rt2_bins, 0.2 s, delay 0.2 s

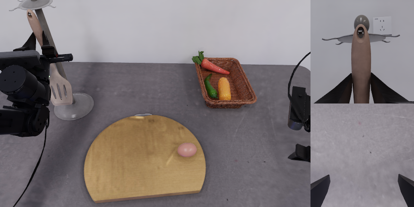R 292 -390 173, 20 14 -97, 92 -36 14, 88. L 506 266 327, 89 17 42, 18 -98 0, 23. Camera -35 -59 622, 71 2 -71, 3 -100 0

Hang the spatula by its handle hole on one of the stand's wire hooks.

0 128 128 128 128 128 128 0 128 129 128 128 128 128 255
